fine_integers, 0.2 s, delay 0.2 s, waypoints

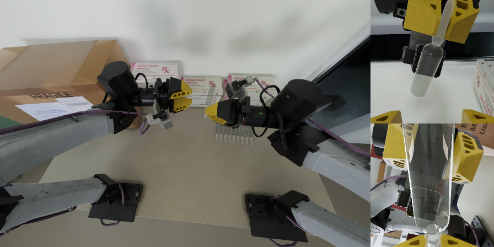R 236 -35 285, 9 100 -3, 30 -6 -95, 7. L 282 28 294, 6 -100 0, 0 0 -100, 39. Camera 51 9 555, 47 7 -88, 8 -100 -4
23641,-3543,28536,-15996,-1810,-3099,708,28186,2843,29414,-635,21911,-21969,3906

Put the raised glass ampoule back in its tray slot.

23702,-3627,28757,-13929,-12294,-11317,148,27579,3322,28680,-724,22323,-22009,3982
